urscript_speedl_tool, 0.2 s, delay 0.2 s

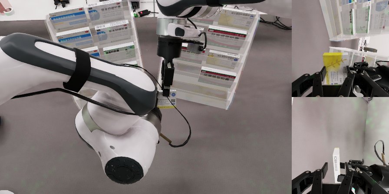R 44 581 372, -9 76 -64, 0 -65 -76, 50. L 11 597 344, 18 61 77, -1 -78 62, 56. Camera 799, -3 86 52, 100 4 0

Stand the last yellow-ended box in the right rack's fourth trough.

speedl(in_tool([0.000, 0.000, 0.000, 0.00, 0.00, 0.00]), a=5) # right
rq_move(111) # right
speedl(in_tool([0.000, 0.000, 0.000, -0.01, 0.01, -0.03]), a=5) # left
rq_move(95) # left
